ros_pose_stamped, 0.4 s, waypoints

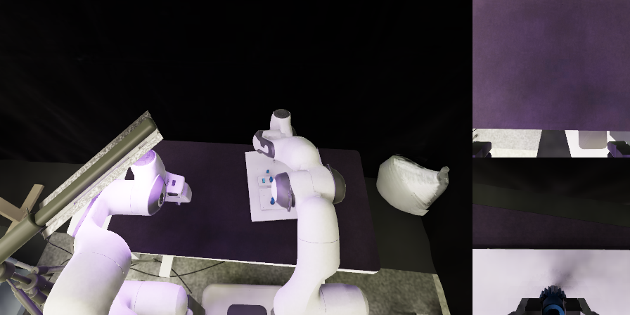R 729 -198 46, 0 0 -100, 9 -100 0, 14. L 328 243 305, 0 1 -100, -5 -100 -1, 78. Camera -102 -42 1215, 56 3 -83, 2 -100 -3
right_pose: {position: {x: 0.7291, y: -0.1979, z: 0.0456}, orientation: {x: 0.999, y: 0.043, z: 0.000, w: 0.001}}
right_gripper: {position: 0.0142}
left_pose: {position: {x: 0.3279, y: 0.2434, z: 0.3045}, orientation: {x: -1.000, y: 0.024, z: -0.001, w: 0.006}}
left_gripper: {position: 0.0780}

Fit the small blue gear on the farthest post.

right_pose: {position: {x: 0.7299, y: -0.1980, z: 0.0300}, orientation: {x: 0.999, y: 0.041, z: 0.001, w: 0.002}}
right_gripper: {position: 0.0000}
